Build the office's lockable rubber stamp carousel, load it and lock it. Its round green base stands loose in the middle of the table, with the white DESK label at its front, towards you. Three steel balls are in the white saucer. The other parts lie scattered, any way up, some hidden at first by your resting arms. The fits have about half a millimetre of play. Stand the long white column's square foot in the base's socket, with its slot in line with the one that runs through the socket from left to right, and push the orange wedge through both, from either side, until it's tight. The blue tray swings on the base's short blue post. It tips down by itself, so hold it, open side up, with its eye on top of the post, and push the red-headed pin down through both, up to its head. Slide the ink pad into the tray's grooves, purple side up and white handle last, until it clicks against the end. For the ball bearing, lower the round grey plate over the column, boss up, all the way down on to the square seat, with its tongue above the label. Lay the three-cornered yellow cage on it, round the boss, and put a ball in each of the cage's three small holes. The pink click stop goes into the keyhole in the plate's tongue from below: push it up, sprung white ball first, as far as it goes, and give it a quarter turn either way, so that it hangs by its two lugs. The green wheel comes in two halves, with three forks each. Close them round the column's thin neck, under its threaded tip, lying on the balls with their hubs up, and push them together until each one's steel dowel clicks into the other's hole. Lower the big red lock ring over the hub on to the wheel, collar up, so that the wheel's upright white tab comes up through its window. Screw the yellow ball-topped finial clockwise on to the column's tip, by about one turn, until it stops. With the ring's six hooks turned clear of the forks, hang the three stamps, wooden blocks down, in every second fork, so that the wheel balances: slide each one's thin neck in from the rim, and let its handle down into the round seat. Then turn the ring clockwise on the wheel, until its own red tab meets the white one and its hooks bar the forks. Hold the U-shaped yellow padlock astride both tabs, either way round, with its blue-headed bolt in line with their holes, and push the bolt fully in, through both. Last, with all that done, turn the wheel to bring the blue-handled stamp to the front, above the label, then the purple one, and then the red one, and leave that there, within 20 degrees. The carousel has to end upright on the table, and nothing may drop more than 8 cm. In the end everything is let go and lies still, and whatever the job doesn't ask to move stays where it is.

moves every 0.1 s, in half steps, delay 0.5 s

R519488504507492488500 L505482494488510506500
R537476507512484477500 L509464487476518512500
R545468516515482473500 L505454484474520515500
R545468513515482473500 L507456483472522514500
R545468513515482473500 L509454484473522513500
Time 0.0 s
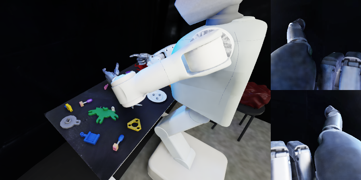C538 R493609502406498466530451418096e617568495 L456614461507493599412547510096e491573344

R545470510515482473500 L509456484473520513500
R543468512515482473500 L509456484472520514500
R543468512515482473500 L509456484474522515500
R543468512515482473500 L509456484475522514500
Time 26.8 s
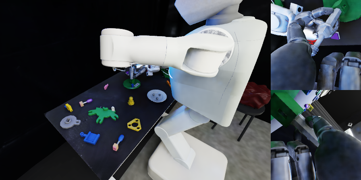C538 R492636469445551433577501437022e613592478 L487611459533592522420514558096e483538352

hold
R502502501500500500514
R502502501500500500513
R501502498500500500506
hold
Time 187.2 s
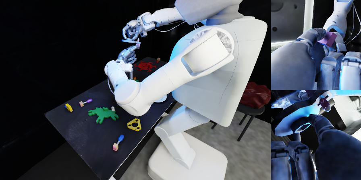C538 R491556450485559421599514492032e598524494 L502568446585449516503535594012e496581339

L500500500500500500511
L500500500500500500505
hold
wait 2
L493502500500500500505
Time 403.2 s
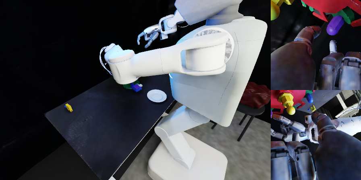C538 R513573470457585468578517440045e620494483 L473601484545572554424498565032e487559362

Re511518513
hold
hold
hold
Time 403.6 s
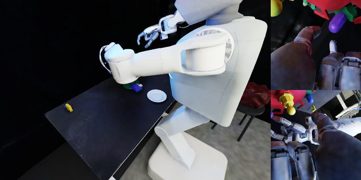C538 R513573470457585468578516440045e622497485 L473600484545572554424498565032e487559362

R497506510503500500500e501508506
R494524538508502499500e493514510
R494548572515504493500e482522514
R495572605523506489500e473534520
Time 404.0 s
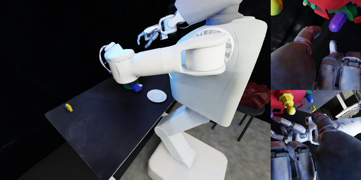C538 R513573470457585468578516440045e623499487 L473600484545572554424499565032e487559362

R506598631529506484500e467546525
R522622650534504478500e463556527
R542638662538502471500e463564527
R566648667542500466500e465572524
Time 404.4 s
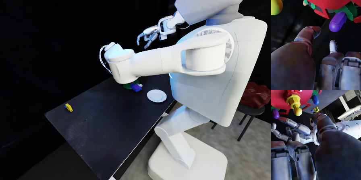C538 R512577476458587472578518440045e621501488 L473600484545572554424499565032e487559362

R588648664544498463500e469576522
R605642654544496458500e474578518
R615628641543492455500e479578515
R616608622539490457500e486574509
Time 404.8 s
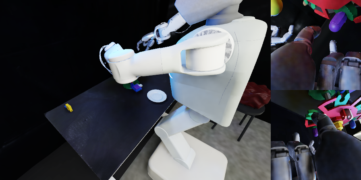C538 R514599506470595496579522442045e614511493 L473599484545572554424499565032e487559362

R609586605534490460500e489566505
R594564581528490466500e493556502
R570544556520492473500e497540500
R541524532512496484500e500524500
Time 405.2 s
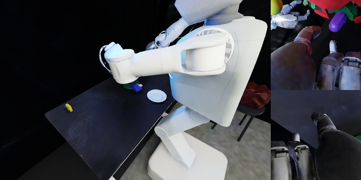C538 R534630541498596528586516452045e608526497 L473599484545572554424499565032e487559362

R516510512504498495500e500510500
R506502502
hold
hold
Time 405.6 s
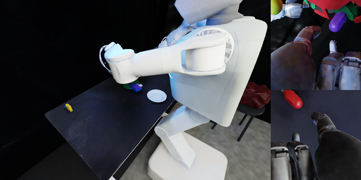C538 R555646562520584551592502461045e606539498 L473599484545572554424499565032e487559362

hold
hold
hold
hold
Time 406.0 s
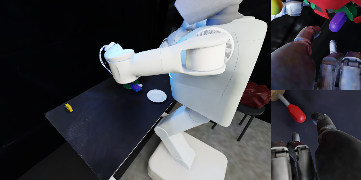C538 R559648565523581554593499462045e605541498 L473599484545572554424499565032e487559362

hold
R500502503
R501502506
R500502507
R500502507
R501502506
R501502506
R501502506497502500500
R501504506
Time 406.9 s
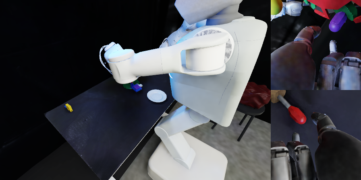C538 R559648566523581554593499462045e605542498 L473599484545572554424499565032e487559362

R500504507
R501502506
R501502506
R501502506
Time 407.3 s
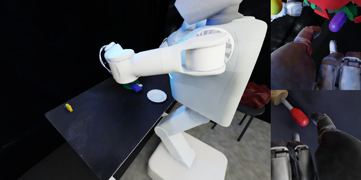C538 R559649567523581554592499462045e605543498 L473599484545572554424499565032e487559362

R499502504
R499504504
R501506506
R502504504
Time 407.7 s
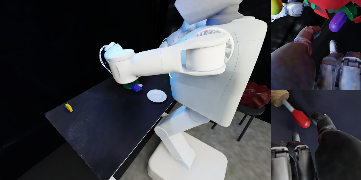C538 R560649569523582553592499461045e605545498 L473599484545572554424499565032e487559362

R502504504
R499504504
R500506503
R500506503
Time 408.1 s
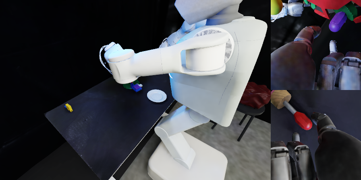C538 R560650570523582553592499461045e605546498 L473599484545572554424499565032e487559362

R500506503
R500506503
R500506503
R499504502
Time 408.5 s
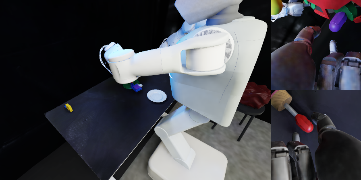C538 R560651571523582553592499461045e604548497 L473599484545572554424499565032e487559362

R500504500500502500493
R500502500500502500493
R500502500500502500486
R498500499500500500490
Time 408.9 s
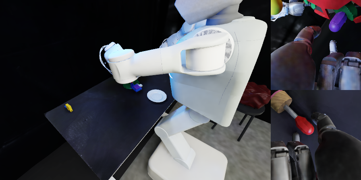C538 R561652572523582553592499461045e604550497 L473599484545572554424499565032e487559362

R500502500
R500504500
R498506499
R497506500
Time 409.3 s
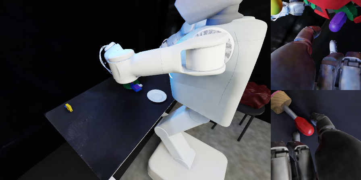C538 R561653572524582553592499461036e604551497 L473599484545572554424499565032e487559362

R500504500499500502472
R498500499499500502472
R500500500500500500483
R500500500500500500483
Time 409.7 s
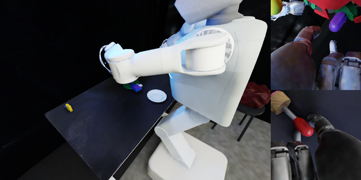C538 R561653572524581553592499461028e604551497 L473599484545572554424499565032e487559362

R500500500500500500483
hold
hold
hold
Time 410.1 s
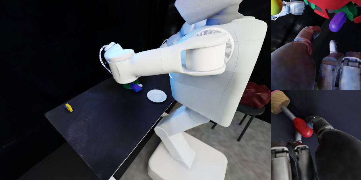C538 R561654572523582553592499461020e604551497 L473599484545572554424499565032e487559362

hold
R498478499
R500454497
R495438489493502502490
R491436478485502507490
R485432469483500510490
R484430461479500512490
R489458477487500508490
R500488497
hold
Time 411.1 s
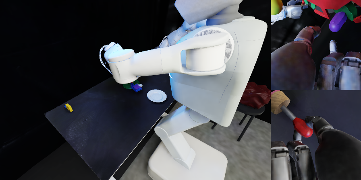C538 R559644570522584549592499461020e607542498 L473599484545572554424499565032e487559362

hold
hold
hold
R496504482493502502490e504500501
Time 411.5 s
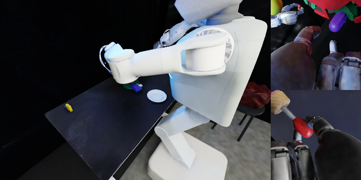C538 R557634564517590540592500461020e613532499 L473599484545572554424499565032e487559362

R480512436472508512490e520502503
R457510379446512523490e538504506
R435486336429512532490e554506505
R418444314422506539490e562506503
R416400320422498542490e564506500
R427372345432494539490e558506498
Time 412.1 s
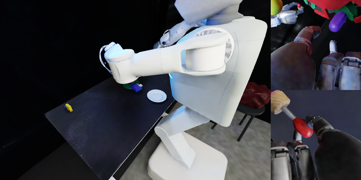C538 R556634560515593534591500459020e614532499 L473599484545572554424499565032e487559362

R450376382448492534490e550506497
R474416431469494522490e531504498
R492468477490498507490e511500498
R498494496
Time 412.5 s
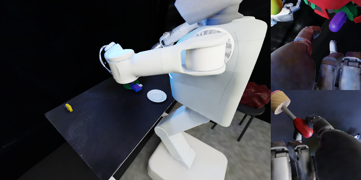C538 R541626524491598481589499455020e625533500 L473599484545572554424499565032e487559362

R500500500
hold
hold
R497502490496500502490e500506500
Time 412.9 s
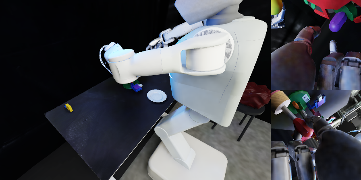C538 R531605503475583451591504459020e633535500 L473599484545572554424499565032e487559362

R488506466488498506490e499522502
R481508439477496511490e499540502
R478508422468496514490e502554501
R482506420464498516490e507560498
R486500428465502517490e512560494
R491496444469504515490e516554492
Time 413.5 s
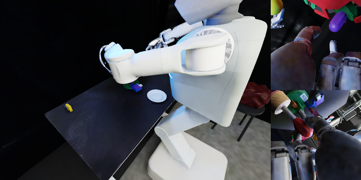C538 R531605500474582449591504459020e634536500 L473599484545572554424499565032e487559362

R497494460475504511490e514542491
R498496479485504507490e509524494
R500498493e504508498
hold
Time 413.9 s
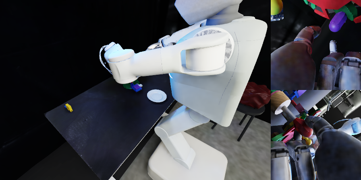C538 R526606485467565431592504460020e634546500 L473599484545572554424499565032e487559362

hold
hold
hold
R496500499
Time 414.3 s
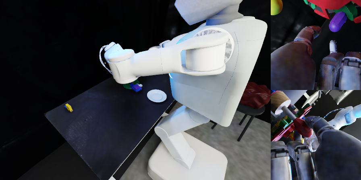C538 R525605478461551423590504457020e636554498 L473599484545572554424499565032e487559362

R491500498
R491500498
R493500500
R492500497
R492500497
R491498498
R493498500
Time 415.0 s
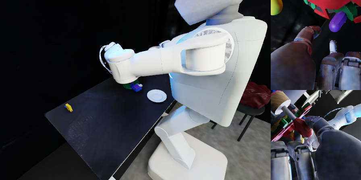C538 R525605477461551424590504457020e636554498 L473599484545572554424499565032e487559362

R494500498
R492500497e497514498
R491500498e497516498
R494502498
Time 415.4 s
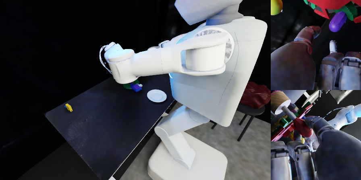C538 R523605477461551424590504457020e635555498 L473599484545572554424499565033e487559362

R495502496
hold
hold
hold
